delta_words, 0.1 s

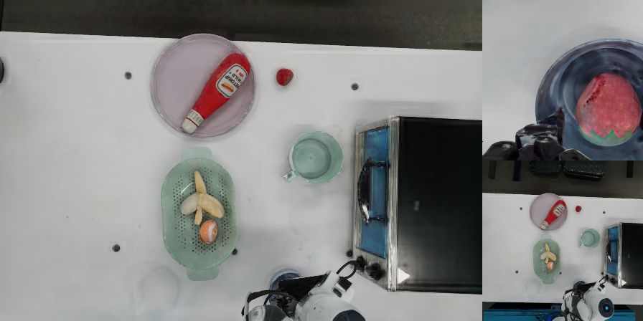R 148 1026 -303, -9 99 -13, 99 10 11, 66. Camera 1058, 3 100 4, 100 -3 0

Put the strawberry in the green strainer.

R down 2 near 1 close 40
